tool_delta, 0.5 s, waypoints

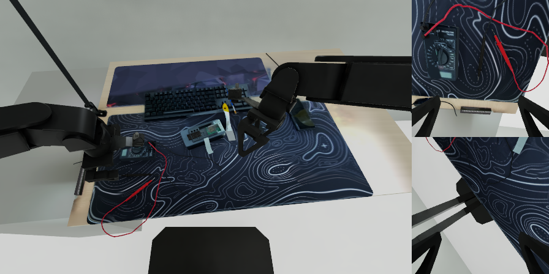R 110 396 214, -32 86 -40, 53 52 67, 99. L -251 471 200, 0 100 1, 19 1 -98, 99. Base. Camera 601, 0 86 51, 100 0 0

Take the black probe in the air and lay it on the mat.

done
